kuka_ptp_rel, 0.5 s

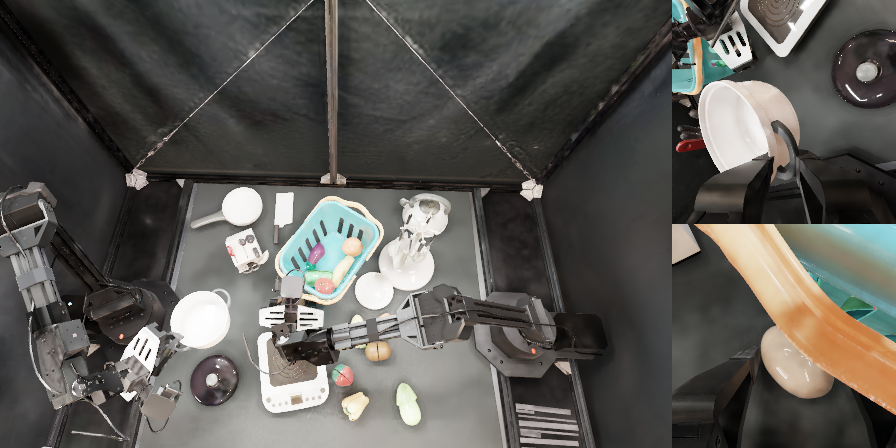R joints 9 50 -28 -46 78 113, 65 84 21, 69 5 -73, 3 -100 -4, 66. L joints -62 -24 41 32 94 -29, -78 298 190, 49 -33 -81, -65 48 -59, 24. Camera -209 -29 1013, 44 1 -90, 3 -100 0

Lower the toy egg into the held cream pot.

R: PTP_REL {A1 0.07, A2 0.01, A3 0.03, A4 -0.07, A5 0.15, A6 0.13}
R: GRIP(65.3)
L: GRIP(0.0)
